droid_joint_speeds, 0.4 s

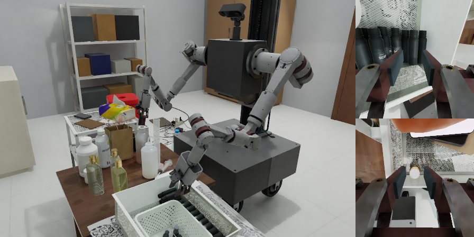R joints 131 -81 -100 -104 17 133 18, 449 -284 118, 19 0 -98, -4 -100 -1, 32. L joints -128 -91 84 -78 -28 113 -9, 608 332 85, 3 -50 -86, 4 -86 51, 33. Camera 1051 1022 672, -52 -78 -34, -83 55 0

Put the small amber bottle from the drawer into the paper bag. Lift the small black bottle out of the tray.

[-0.13, 0.02, -0.03, 0.06, -0.02, -0.21, -0.01, 0.60, 0.09, -0.04, 0.04, 0.02, 0.03, -0.11, 0.04, 0.59]
